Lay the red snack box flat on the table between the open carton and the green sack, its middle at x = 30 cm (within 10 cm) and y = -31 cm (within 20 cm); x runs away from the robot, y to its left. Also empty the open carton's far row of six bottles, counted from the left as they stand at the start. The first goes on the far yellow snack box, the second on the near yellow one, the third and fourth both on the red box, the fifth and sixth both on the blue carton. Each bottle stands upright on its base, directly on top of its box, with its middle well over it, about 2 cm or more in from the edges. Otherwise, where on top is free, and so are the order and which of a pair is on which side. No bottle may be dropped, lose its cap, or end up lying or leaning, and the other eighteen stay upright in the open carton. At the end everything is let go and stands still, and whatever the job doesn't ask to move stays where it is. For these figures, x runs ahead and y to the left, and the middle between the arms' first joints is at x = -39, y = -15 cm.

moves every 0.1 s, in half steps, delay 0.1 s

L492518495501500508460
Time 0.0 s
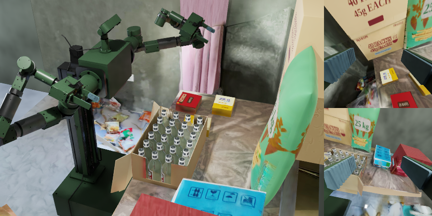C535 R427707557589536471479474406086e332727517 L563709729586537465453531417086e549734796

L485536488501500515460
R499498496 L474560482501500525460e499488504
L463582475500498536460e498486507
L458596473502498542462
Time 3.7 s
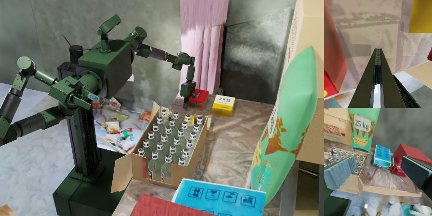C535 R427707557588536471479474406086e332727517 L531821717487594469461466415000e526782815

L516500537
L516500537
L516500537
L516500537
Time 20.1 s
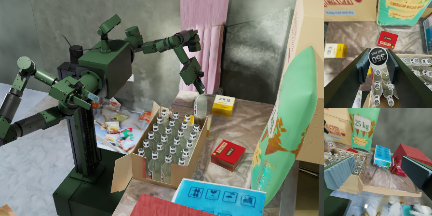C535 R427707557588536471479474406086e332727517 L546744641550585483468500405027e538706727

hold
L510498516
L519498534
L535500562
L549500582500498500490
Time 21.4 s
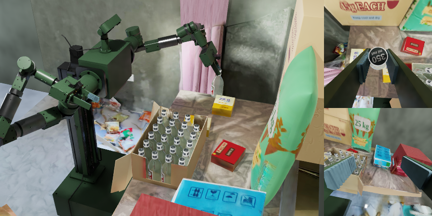C535 R427707557588536471479474406086e332727517 L574744691551584485471501404027e550717774

L564500613498496501490
L564502611
L557536598500496500490
L548570585
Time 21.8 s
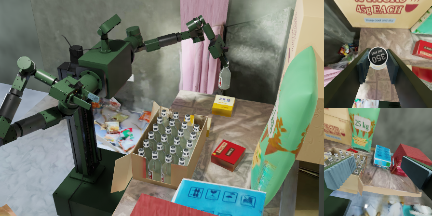C535 R427707557588536471479474406086e332727517 L588745714552584485472501404027e548724796

L527598550
L509618520
L502602506e490570519
L499582503e491558510
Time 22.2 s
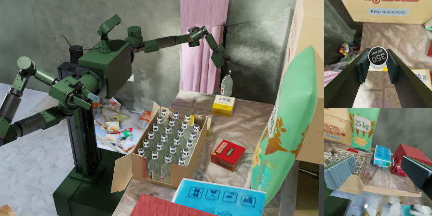C535 R427707557588536471479474406086e332727517 L593768723552585486473501404027e544738808

L499556498
L500532500
L502520499
L500520500
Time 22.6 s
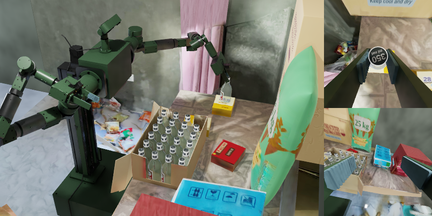C535 R427707557588536471479474406086e332727517 L593777723552585486473501404027e543744809

L500512500
hold
hold
hold
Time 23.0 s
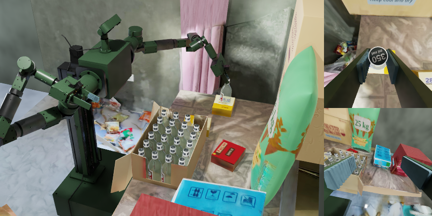C535 R427707557588536471479474406086e332727517 L593778723552584486473501404027e543745809

L500500500500498500525
L500500500500498500525
L500500500500500500518
hold
hold
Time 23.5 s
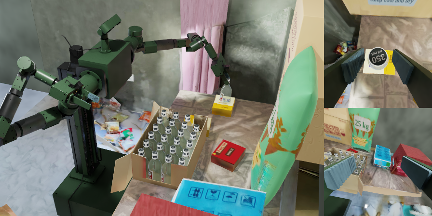C535 R427707557588536471479474406086e332727517 L593778723552584486474500403051e543745809

hold
L490484502
L479466506
L462442501
L450426497500502500500
L444454452501508502500
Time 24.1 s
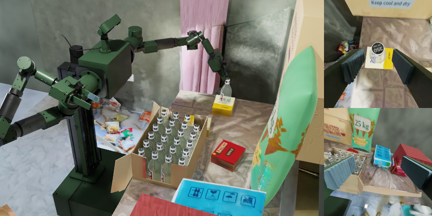C535 R427707557588536471479474406086e332727517 L586767724552584486474501404051e545741805

L442486406501510502500
L443502389501512502500
L444504386501514502500
L444506386501514504500
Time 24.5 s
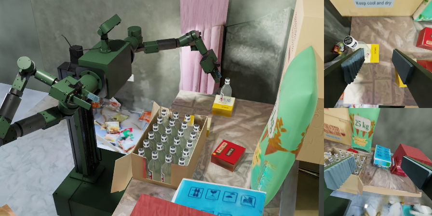C535 R427707557588536471479474406086e332727517 L573766702549585482465500406051e550736789

L444506388501512504500
L444506386501512502500e507500385
L443506384501514502500e501500385
L441508383501514504500
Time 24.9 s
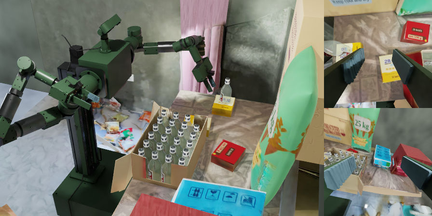C535 R427707557588536471479474406086e332727517 L563766681546586479458500409051e552734769

L441508385503514503500
L442510387503512501500
L438512388501510502500
L438516393501506502500
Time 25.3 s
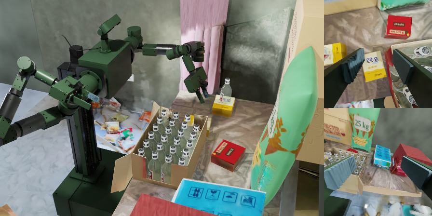C535 R427707557588536471479474406086e332727517 L551769657542588477450501413051e548733746

L438522393500504500500
L442524404e460512408
L447524417e458512420
L458518438
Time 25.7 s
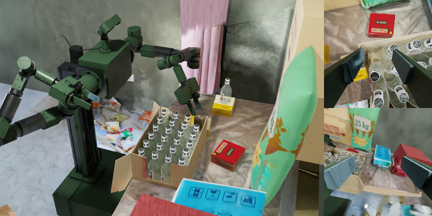C535 R427707557588536471479474406086e332727517 L538774633542588476449500414051e540733725

L470512460
L487506481
L496500495
hold
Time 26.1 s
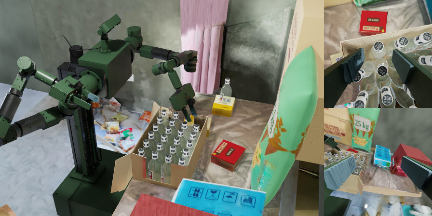C535 R427707557588536471479474406086e332727517 L534775628541588475448500415051e536733718

hold
L507520495
L512540493
L518548491
L521552488
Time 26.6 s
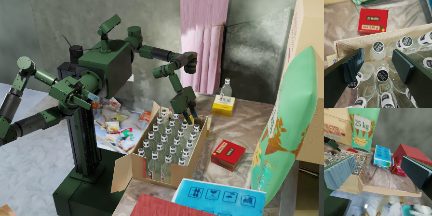C535 R427707557588536471479474406086e332727517 L536780626541588475448500414051e536736718

L519546489
L517540489
L511522494500500500460
L502506499500500500460
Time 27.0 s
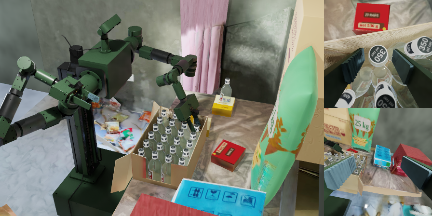C535 R427707557588536471479474406086e332727517 L540790624541588476449501414036e536741718

L500500500500500500464
L500500500500500500473
L500500500500500500473
L500500500500500500473
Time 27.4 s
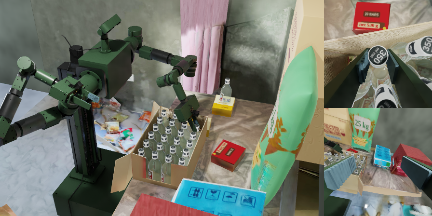C535 R427707557588536471479474406086e332727517 L540790624541588475448500414028e536741718

L500484500
L500468500
L500452500
L500440500
L502418499
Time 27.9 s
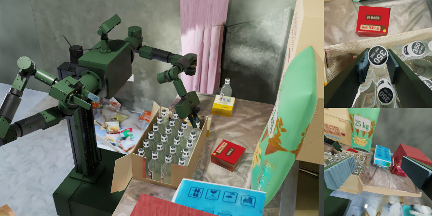C535 R427707557588536471479474406086e332727517 L540783625541588476449500414028e536737718

L501402497
L501390497
L500386500
L500400500
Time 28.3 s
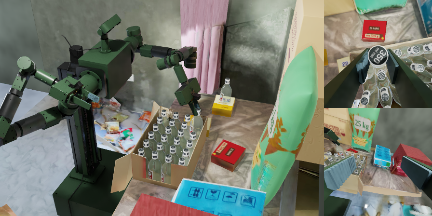C535 R427707557588536471479474406086e332727517 L540759625541588476448500414028e534723716

L500414500
L499438498e487444500
L499456498e491454503
L500476500
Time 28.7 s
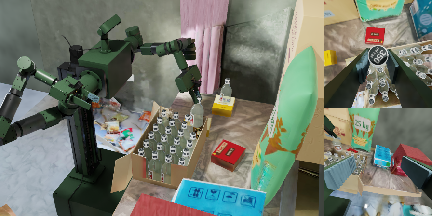C535 R427707557588536471479474406086e332727517 L539746624541588476448500414028e532712715

L502492499
hold
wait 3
L502500518500498500490
L505500538500494500490
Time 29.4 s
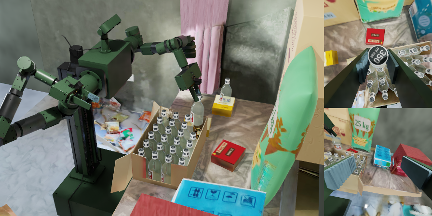C535 R427707557588536471479474406086e332727517 L540744625541588476449500414028e532710716

L511500566500490500490
L513500589500488500490
L516502609500486500490
L520500618500484500490
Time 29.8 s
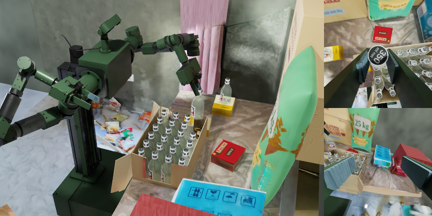C535 R427707557588536471479474406086e332727517 L542744641543588479455500411028e539712726

L518504621500484500490
L521506622500484500490
L515546593500488500490
L511586566500492500490
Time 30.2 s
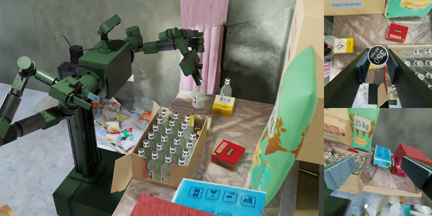C535 R427707557588536471479474406086e332727517 L546746666545588484466500406028e547717743

L506608534e516562545
L503614509e510564526
L501594502
L498576501
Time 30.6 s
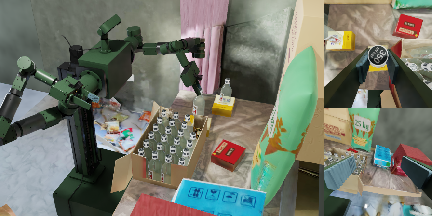C535 R427707557588536471479474406086e332727517 L546768672545588485468500405028e550729751

L500548500
L500530500
L500520500
L501520502
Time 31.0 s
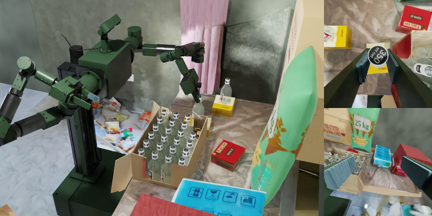C535 R427707557588536471479474406086e332727517 L546779672545588485468501405028e550736752

L501510502
hold
hold
hold
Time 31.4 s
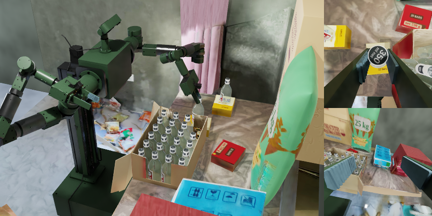C535 R427707557588536471479474406086e332727518 L546779672546588485468500405028e550737753

R516512503503502503460 L500502500500500500525
R529524504505502507460 L500502500500498500525
R551542505509504512468 L491482503500500500517
R569556509512506515486 L481464505
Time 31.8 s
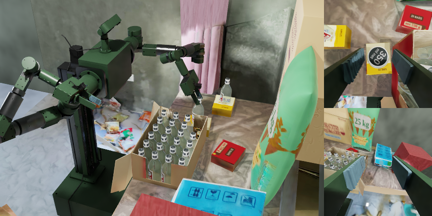C535 R432711558587539471479477405048e330722519 L546779672546588485469500405052e550736753

R583568510513506519494 L476432515
R591576510514506521500e504348547 L473408525
R593580511515506522500 L516408543
R591580511516508522500 L560414561
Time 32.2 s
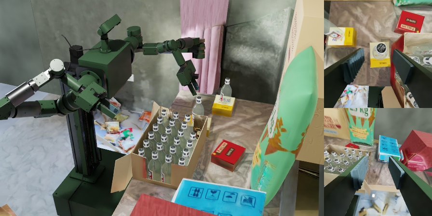C535 R450725560580553472476485404039e330697528 L543764676545588485468500405052e550728754

R593584511515508524500 L577418570
R593584509513506525500 L578420569e501452589
R594580513515506522500 L572428563e495452580
R592584513515506524500 L566432559
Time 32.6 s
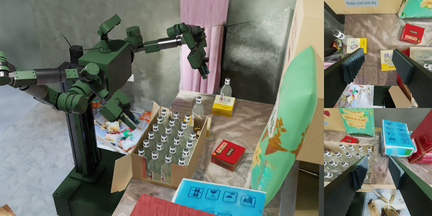C535 R470741562569568474471493404039e356662538 L558746690545588485468500405052e551719769

R591584511515506522500 L547452542
R591586511514506521500 L529468528
R590588508512504515500 L514484514
R587590505509502512500 L503496503
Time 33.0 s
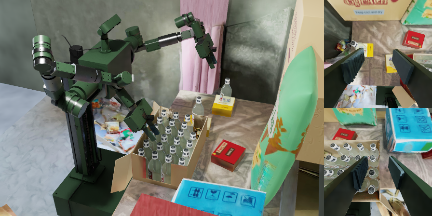C535 R491758564557579479467499405039e393652540 L567737698545588485468500405052e550715778

R575582502503500508500 Le497484510
R566576499 Le495484510
R546556498
R529538498
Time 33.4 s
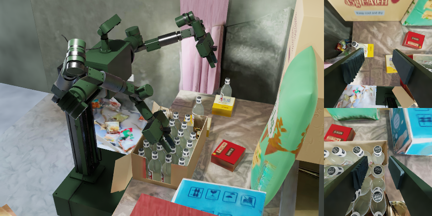C535 R507775564554582481467499406039e420656541 L567737699546588485468500405052e550713780

R513518500
R503506501
hold
hold
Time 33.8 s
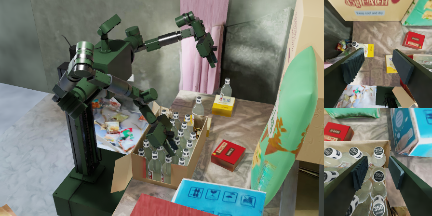C535 R509777564554582480467499406039e425658541 L567737699546588485468500405052e550713780

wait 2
R511514496
R522528490
R524534489
R523534492
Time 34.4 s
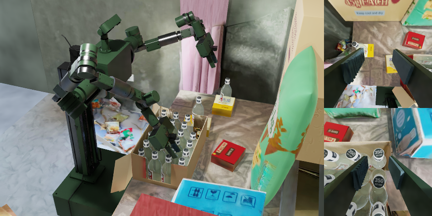C535 R512781563554582481467499406039e428660541 L567737699546588485468500405052e550713780

R521534492
R521534492
R519530493
R518528496
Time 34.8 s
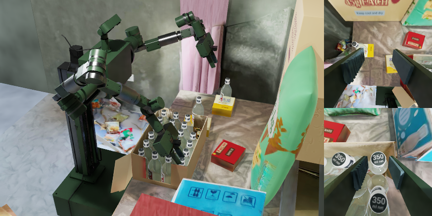C535 R517788561554582480467499406039e435665540 L567737699546588485468500405052e550712780

R508516497501500502462
R500504500501500502462
R500500500502500499474
R500500500500500500474
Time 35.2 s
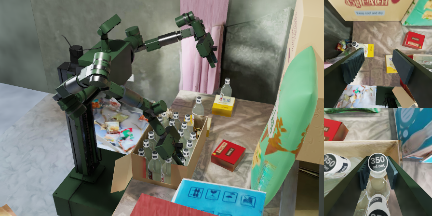C535 R518791560553582481467499406028e438667539 L567737699546588485468500405052e550712780

R500500500500500500474
R500484500
R500468500
R502450499
R502438499
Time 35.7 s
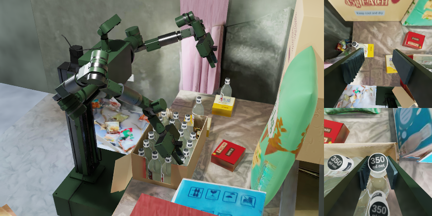C535 R518787560553583481467499406028e434665540 L567737699546588485468500405052e550712780

R502416499
R502396499
R502386499
R502382499
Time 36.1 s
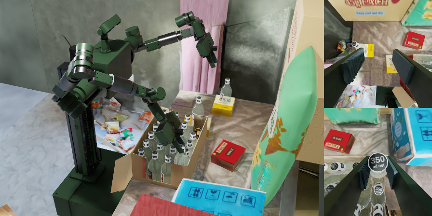C535 R518768561553583481467499405028e423658540 L567737699546588485468500405052e550712780

R501398497
R502408499
R500436500
R502456499
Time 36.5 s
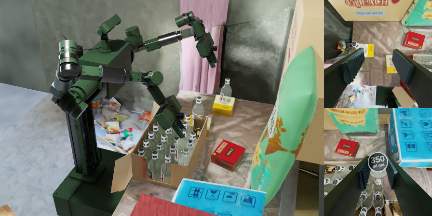C535 R518747560553583481467500406028e412655539 L567737699546588485468500405052e550712780

R502478499
R500494500
hold
hold
